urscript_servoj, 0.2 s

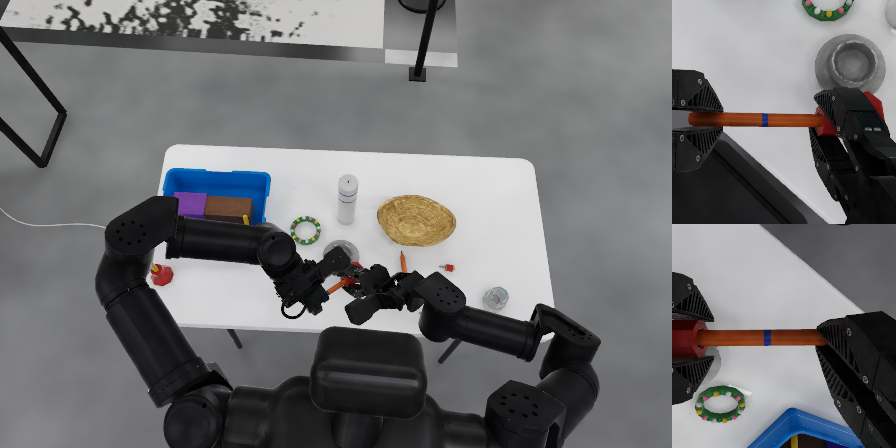R joints -46 -46 80 -124 22 32 45, 388 32 117, 30 52 -80, 68 47 56, 32. L joints 71 137 59 -125 142 48 54, 302 115 161, 10 3 -99, -74 -67 -9, 14. Camera -26 35 1298, 44 3 -90, 9 -100 1
servoj([-0.7983, -0.8044, 1.3884, -2.1713, 0.3927, 0.5590, 0.7772]) # right
rq_move(178) # right
servoj([1.2429, 2.3950, 1.0359, -2.1772, 2.4740, 0.8448, 0.9499]) # left
rq_move(222) # left

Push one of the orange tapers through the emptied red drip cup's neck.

rq_move(212) # right
servoj([1.2483, 2.4135, 1.0398, -2.1556, 2.4750, 0.8438, 0.9429]) # left
rq_move(254) # left
